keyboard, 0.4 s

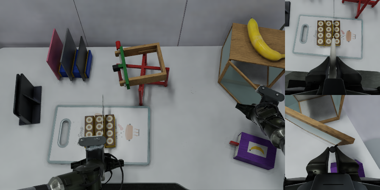R 378 903 337, 21 88 43, 89 0 -45, 16. L -145 893 179, -3 91 40, 100 1 6, 18. Camera 999, -1 91 41, 100 2 0

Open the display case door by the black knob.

R> a52 r1 s13 e10 x16 L> x18
